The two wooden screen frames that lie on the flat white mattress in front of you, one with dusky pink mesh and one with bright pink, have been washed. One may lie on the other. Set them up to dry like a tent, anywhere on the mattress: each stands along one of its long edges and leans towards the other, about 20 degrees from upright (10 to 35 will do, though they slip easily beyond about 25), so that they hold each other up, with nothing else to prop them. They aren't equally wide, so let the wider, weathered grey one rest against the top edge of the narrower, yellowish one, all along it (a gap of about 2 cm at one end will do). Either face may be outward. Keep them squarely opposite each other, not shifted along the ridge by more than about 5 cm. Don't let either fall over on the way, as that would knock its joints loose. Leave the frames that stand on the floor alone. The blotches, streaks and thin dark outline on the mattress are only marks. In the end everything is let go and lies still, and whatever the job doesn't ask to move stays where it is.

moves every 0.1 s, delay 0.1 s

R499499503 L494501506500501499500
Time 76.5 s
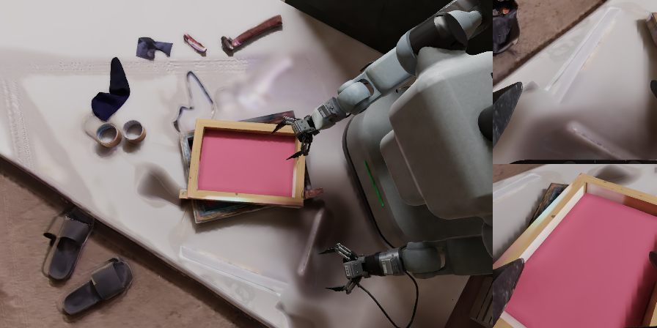C578 R526812331427559464454497589102e652733402 L556807230418556486482499598101e703736250

R498497506 L489502512500501497500
R498496507 L480501520500502496500
R498496507 L474500526501503496500e479524487
R499497505 L478498520501503498500e482518483
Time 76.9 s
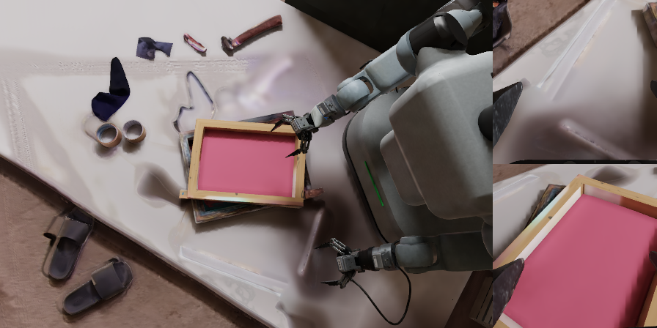C578 R525811333427559464454497589102e652732402 L551810235422561488484500599101e699741250

R498497506 L478500521500503497500
R498496507 L476504524500503495500
R497495509 L472503528501503496500e469527493
R497495510 L473506526500503495500e467526489
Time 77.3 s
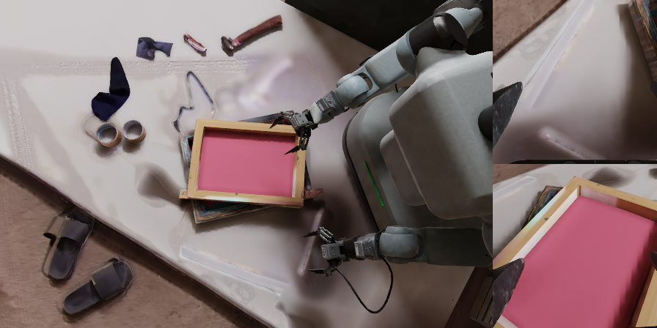C578 R524809335427559464454497589102e652731404 L543811244425566491488500599101e689750247

R497494512 L473508528500504495500
R497494512 L472507528500504495500
R496493513 L474509527500503495500e448519445
R496493514 L473509525499505495500e439513436
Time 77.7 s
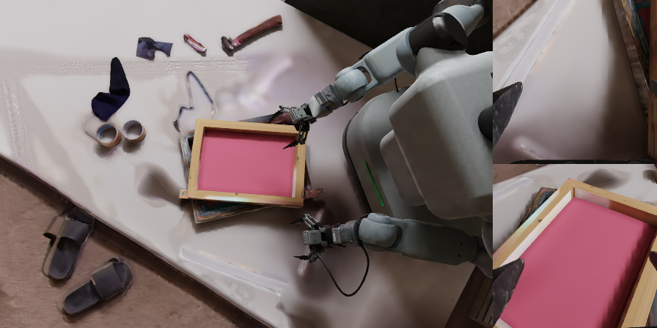C578 R523807340427559464454498589102e652729406 L533814255431572494491499600101e674759240

R495493514 L473510526499505495500
R495493514 L473510525498505496500
R496492514 L475512526499504495500e442506479
R496492514 L475513524499504495500e442503483
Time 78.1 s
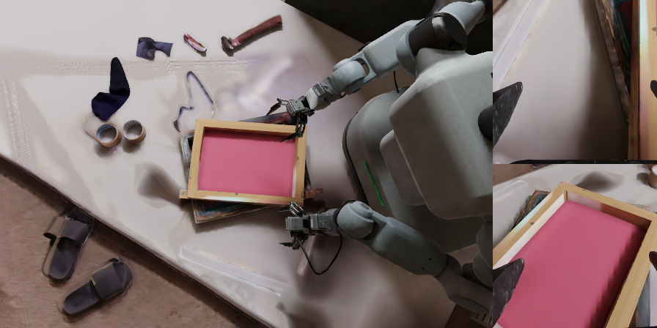C578 R521804345427559464454498589102e652727408 L523819266437577498496500600101e651764224

R496493513 L473512522498504496500
R496494512 L475514523499503495500
R497494512 L476515524500503494500e450499500
R497494511 L475516521499503495500e450497500
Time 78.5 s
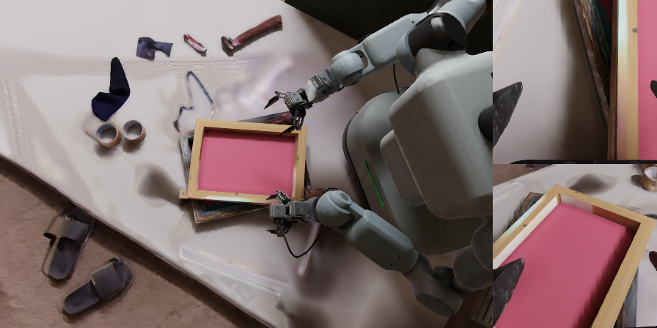C578 R519802350427559464454498589102e652724410 L514824276443582501501500600101e631765222

R497495510 L474516521498503496500
R497496509 L477516521499503495500
R498497506 L486511512500502497500e470494500
R499498504 L487509508499502498500e472492497
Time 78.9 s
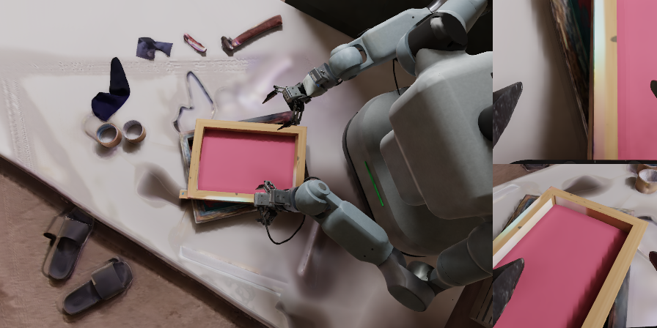C578 R518800354427559464454497589102e652723411 L505830285448586503505499600101e614765225

R500499503 L488511509498502497500
R500498503 L487509511499501497500
R500499503 L490508509e475491499
R500499502 L492507506500501498500e475488493
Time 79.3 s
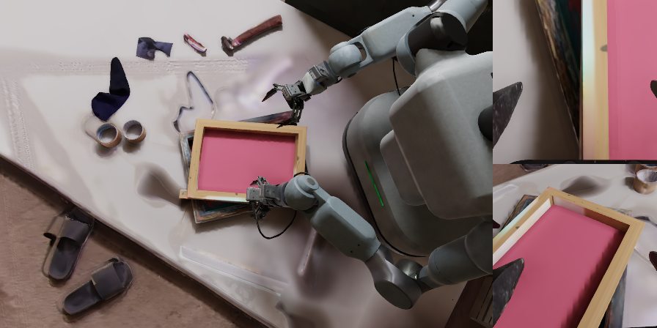C578 R517799355427559464454497589102e652722411 L501833290452587504507499600101e605763226

L494503499
R500499502 L495504500
R499499502 L496505505e483490495
R499498503 L495504506500501499500e478486493
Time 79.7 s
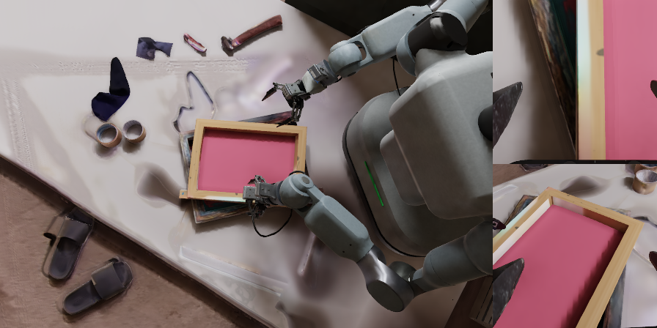C578 R517799356427559464454497589102e652722412 L499835291453588504507499600101e599760225

R499499503 L493503501
R500499503 L494504500499501499500
R500499502 L497503504e483489496
L498501502e485489495
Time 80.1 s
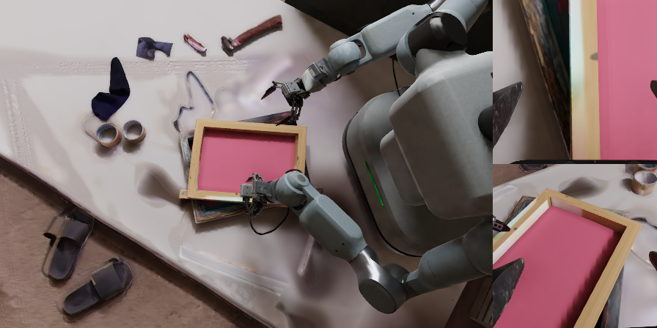C578 R517798357427559464454497589102e652721412 L497837293454589505509499600101e593756224

L497500496
L499501496
L499501497
hold
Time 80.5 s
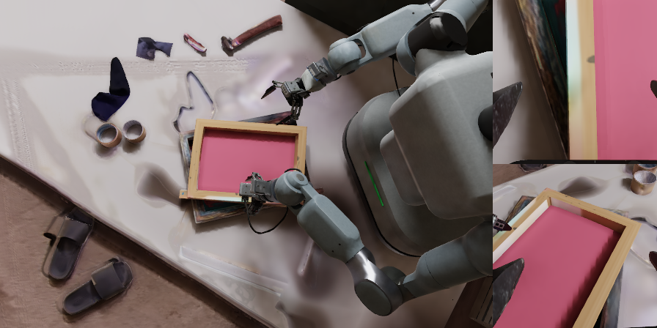C578 R517798357427559464454497589102e652721412 L496837293454589505509500600101e590754222

hold
hold
hold
hold
L500508500500500500461
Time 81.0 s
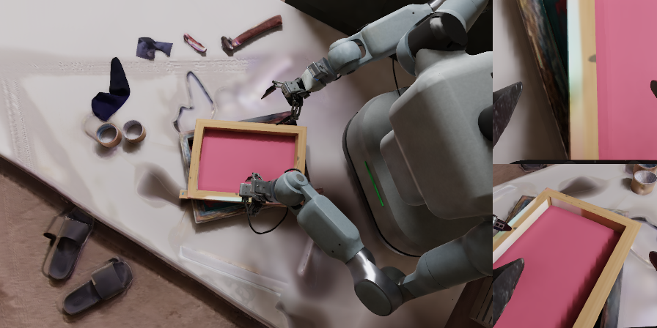C578 R517798357427559464454497589102e652721412 L496837293454589504509500600101e590754222

L500516500500500500461
L501526500499500499471e491496503
L503532501500500499490e490496505
L501527499
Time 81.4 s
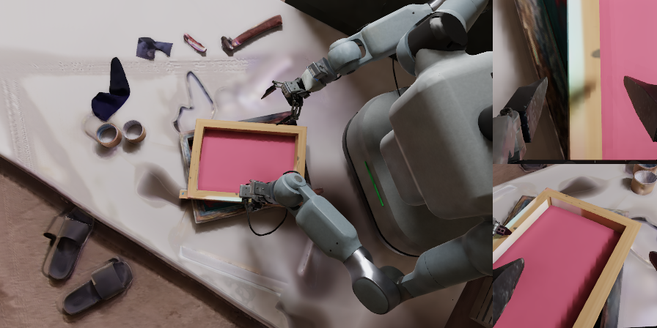C578 R517798357427559464454497589102e652721412 L496844293455589505508499600064e588753223

L501522498
L501517502
L502517503
L502511502500500500460e494498504
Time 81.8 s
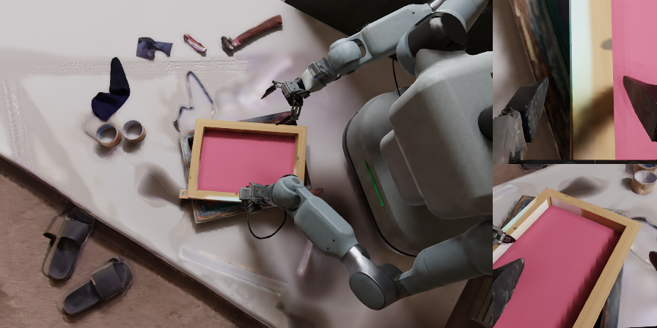C578 R517798357427559464454497589102e652721412 L496852292454589504509500600063e587753225

L502504503500500500460e495497501
L500499502499501500460
L499499501499500500466
L499499501500500500467
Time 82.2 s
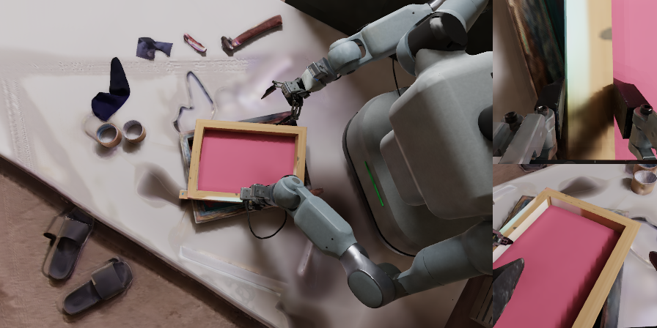C578 R517798357427559464454497589102e652721412 L497855292455589504508500600034e586753226

L499499501500500500466
L499491502497500500490
L499483502495500501490
L498468506490501502490
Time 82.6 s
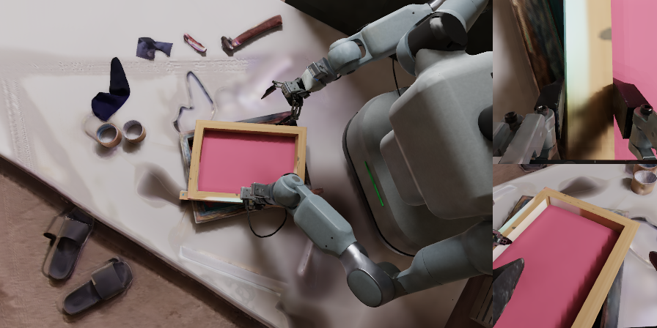C578 R517798357427559464454497589102e652721412 L497853292455589501508503600034e585753227

L497457509486501502490
L496446511485503503490
L498442508485506503490e476484506
L499441500488511503490e476475488
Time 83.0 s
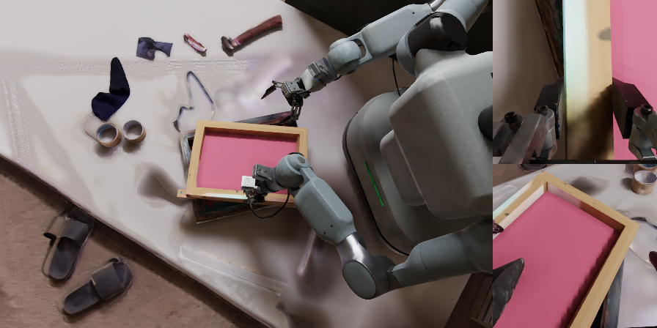C578 R517798357427559464454497589102e652721412 L498837291454587482510525596034e581751230

L498441494489516504490
L501447487489516504490
L502449488490516505490
L503455491491517505490e480459471
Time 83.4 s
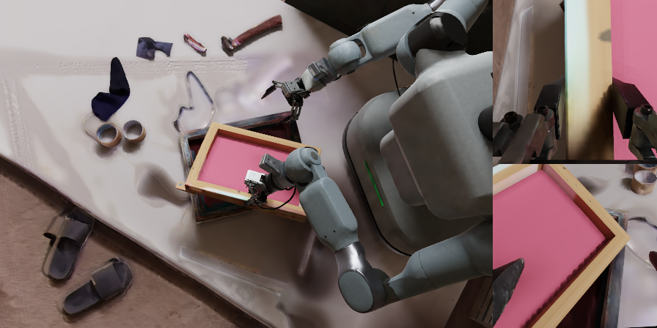C578 R517798357427559464454497589102e652721412 L499817286447581476527543586034e574741222

L502461490490517506490e475450473
L500464487489517508490
L502467486489516508490
L504474489492514506490e487458483
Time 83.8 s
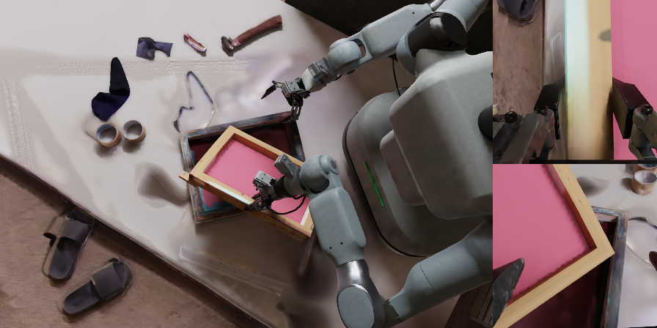C578 R517798357427559464454497589102e652721412 L500804280436573477541558571034e568726211

L503477493494512505490e488460487
L499484496496507504490
L499492500499502502490
L499496503
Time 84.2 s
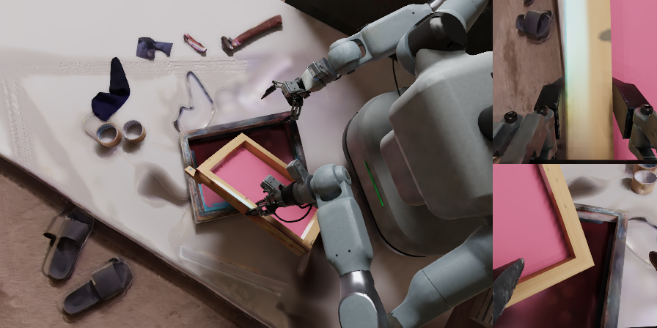C578 R517798357427559464454497589102e652721412 L501798276430568480546565560034e565714207

L499495503
L498495503
L498495503
L498495502
L498496502
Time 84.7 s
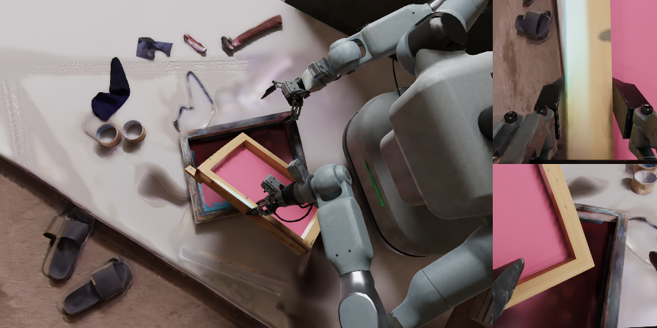C578 R517798357427559464454497589102e652721412 L501798276430568481546565560034e565714207

L499498501
hold
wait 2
L502496499499503501490
L504493497497506502490
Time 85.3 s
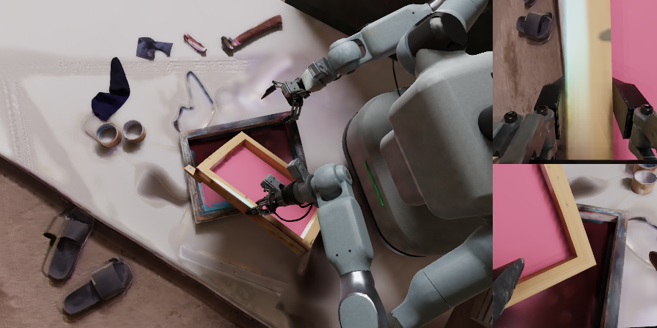C578 R517798357427559464454497589102e652721412 L501796277429567481546565560034e564713206

L509492493495510503490e493470494
L512491492494512504490e491462494
L513487491493515506490
L515487490493517506490
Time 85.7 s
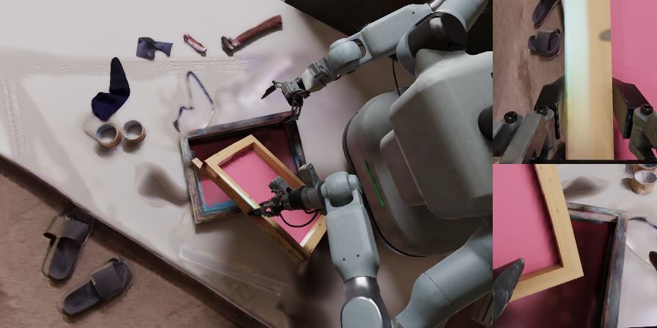C578 R517798357427559464454497589102e652721412 L503791276422561489549572549034e563703204

L518490487493517505490e500459491
L517490487493516506490e496456497
L515489487493517508490
L516492487494517507490
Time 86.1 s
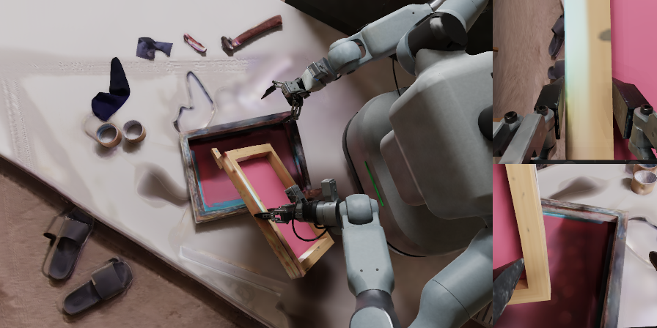C578 R517798357427559464454497589102e652721412 L508785273414551505550581530034e563688200

L518495483495516506490e504469495
L516495483496516507490e504471497
L515495483496516507490
L515497482496516506490
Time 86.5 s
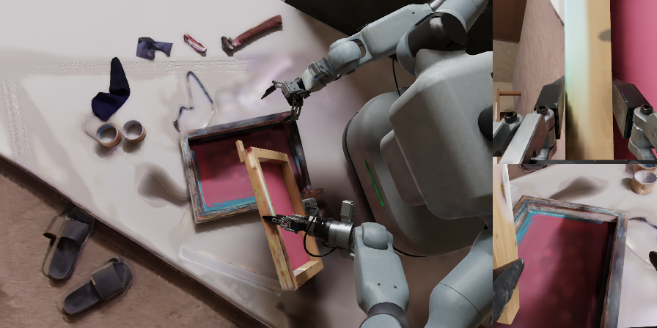C578 R517798357427559464454497589102e652721412 L514780270413541525546588514034e565677198

L514498481496516507490
L512498480497516508490e513490488
R499502492500501498500 L512499479498515508490e516493484
R498504483501502497500 L511500478498515507490
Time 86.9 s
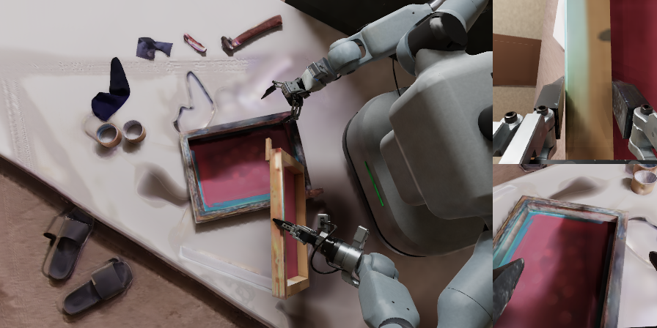C578 R517798357428560465454497589102e651722412 L521777268418532548537593501034e568671196

R494503470501503496500 L510500481498514506490
R493505463500503495500 L508499482499513506490e517498484
R493503465499502497500 L506500486499510505490e521502479
R493506467500503497500 L503501484499507504490
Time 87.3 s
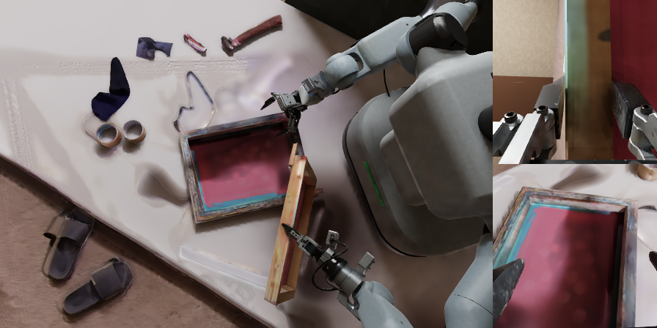C578 R516802347431565469458498591102e647731409 L527776264428526565529596494034e572670191

R494511466501504495500e477532488 L504500488500510504490
R493510461500503495500e473533487 L506500488501511504490e516505486
R495506472 L502502488500506503490e521506481
R495510474500502497500 L501501487500504503490
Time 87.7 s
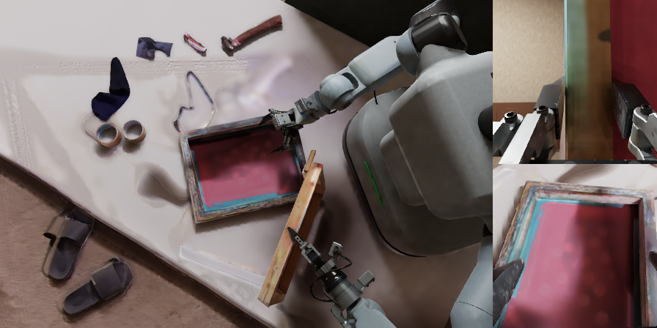C578 R514805335434570474463500593102e639743404 L530775261438522576523597491034e577670187

R495517473502503495500 L506500492501509503490
R494517464500503495500e446521509 L507501490501510503490e512508490
R496512475501501497500 L504504489500506502490e517508486
R496513476501501497500 L501501488501505502490
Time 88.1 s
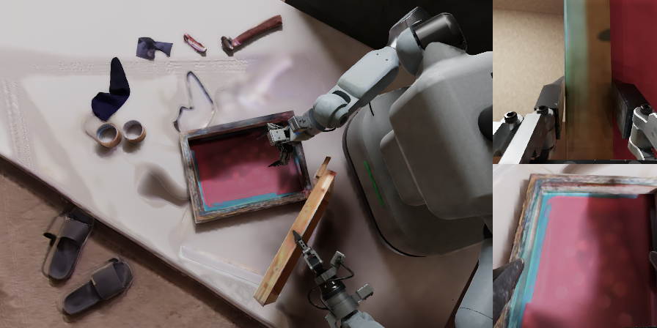C578 R512811324437575478467501594102e626751402 L533775259448518583518598490034e581672184

R495519473501503496500e463518491 L505500491501509503490
R494521468501502496500e460520486 L506501490501511503490e507509494
R495514478501501497500 L503503491500506502490e513509490
R495515479501501497500 L500502490500504502490
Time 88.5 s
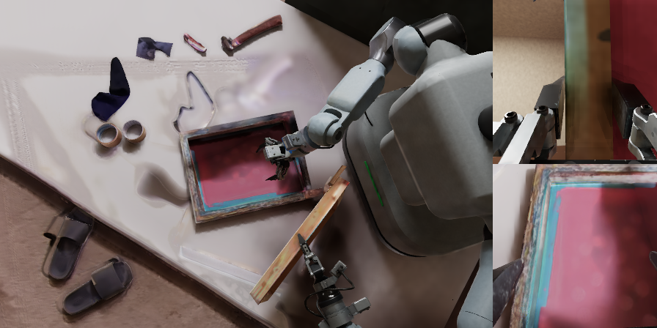C578 R511818315441579481470501596102e614758398 L537775257460516590514598489034e583675181

R495521475502502496500e476516478 L504500492501507501490
R496525470501503495500e472516475 L505500492501509501490e505510496
R495516480501502497500 L501501493501505501490e512510492
R496517481501502497500 L497501492501501501490
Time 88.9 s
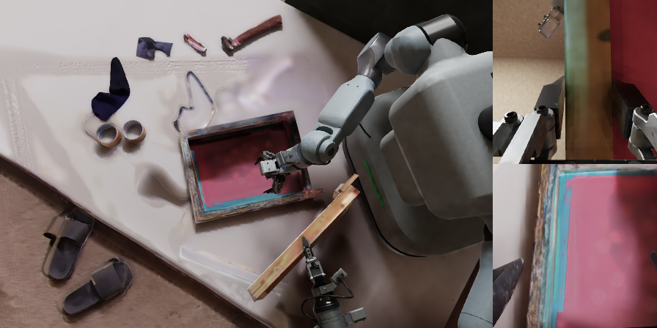C578 R509826305445582484474501596102e605763390 L540775255471514595511599488034e585677180

R496523477501502496500e476509480 L500501495500502501490
R496527472501502496500e470509478 L502500495501503500490
R494517483502502498500 L500500496e512508493
R497516485501502498500 L498501497e517508490
